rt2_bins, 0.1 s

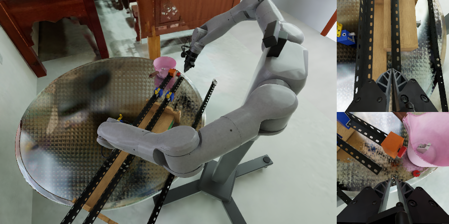R 449 -327 109, 26 23 -94, 55 -83 -5, 11. L 461 317 107, 0 -31 -95, -100 1 0, 2. Camera 120 640 940, 26 -56 -78, -91 -42 0

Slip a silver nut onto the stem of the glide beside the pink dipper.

0 133 119 123 128 124 126 255 128 128 128 128 128 128 255
